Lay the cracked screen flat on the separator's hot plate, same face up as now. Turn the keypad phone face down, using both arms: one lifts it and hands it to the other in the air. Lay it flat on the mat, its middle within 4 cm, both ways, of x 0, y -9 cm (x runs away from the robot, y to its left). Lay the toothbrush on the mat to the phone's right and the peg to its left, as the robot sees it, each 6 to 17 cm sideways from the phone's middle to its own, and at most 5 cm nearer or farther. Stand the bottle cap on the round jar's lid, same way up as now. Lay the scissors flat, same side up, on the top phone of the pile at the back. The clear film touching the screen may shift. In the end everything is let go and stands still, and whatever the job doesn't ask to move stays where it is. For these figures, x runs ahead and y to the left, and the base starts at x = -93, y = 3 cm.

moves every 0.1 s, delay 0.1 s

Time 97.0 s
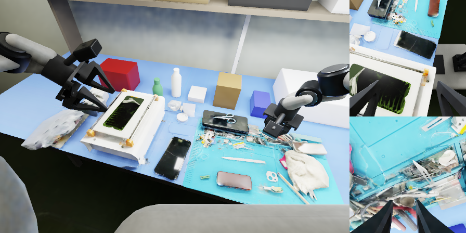C545 R586625341501600499428502570029e603521274 L458575331570571500499501400070e415510245

R500507502
R500505503
R501504503
R502503502500500500495
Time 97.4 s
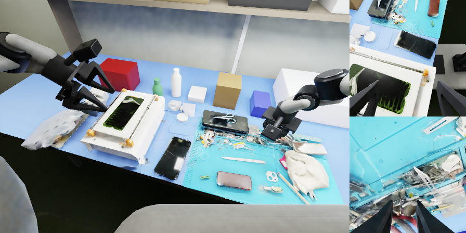C545 R585627341501600499428501569029e603523274 L458575331570571500499501400070e415510245

R502502501500500500495
R503502500500500500492
R503501501500500500492
R502500501501500500492
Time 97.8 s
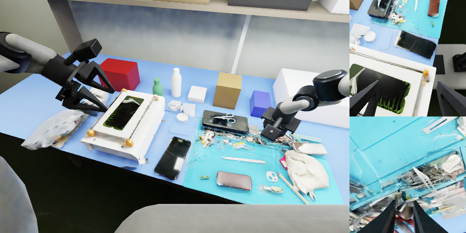C545 R585628341501600499428502569020e603523275 L458575331570571500499501400070e415510245

R502500501501501500492
R502500501500500500495
R502500501500500500495
R502500501500501500506
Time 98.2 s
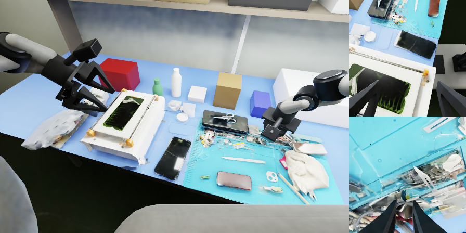C545 R585628341501600499428501569019e603523275 L458575331570571500499501400070e415510245

R502500501
hold
hold
R501489501
R501479501
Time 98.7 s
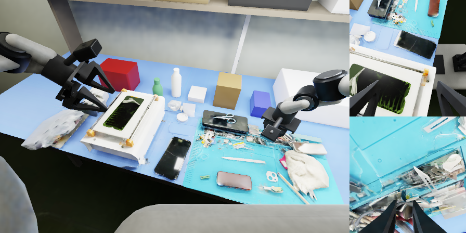C545 R585628341501600499428502569019e603522274 L458575331570571500499501400070e415510245

R499467502
R497460503
R477466509502497501500
R459473516502494501500
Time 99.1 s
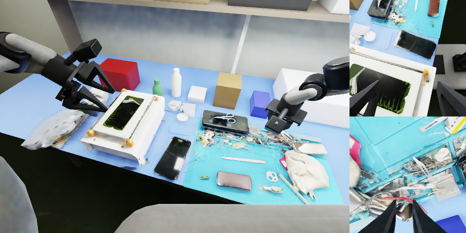C545 R585617341502600499428502570019e602518273 L458575331570571500499501400070e415510245

R439485521502492502500
R430492523502491502500
R428497521501490502500
R429497522501491502500e477516531
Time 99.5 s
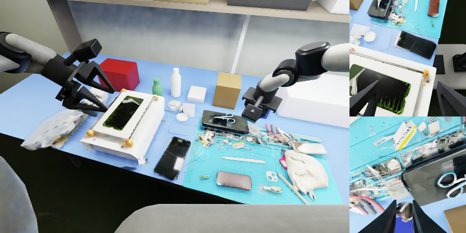C545 R559612351500600502420499560019e596519281 L458575331570571500499501400070e415510245

R433500522501492502500e475520531
R436502521501492501500
R436502520500492500500
R432499522501491501500
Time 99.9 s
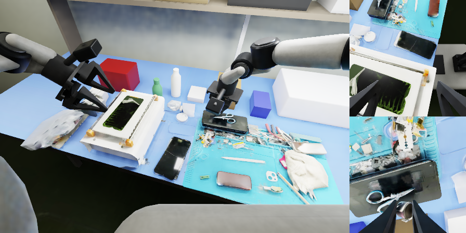C545 R533612361498600503414497551019e584526293 L458575331570571500499501400070e415510245

R436500520502491501500
R442503516501492501500
R461512509500495501500
R477518505500497501500
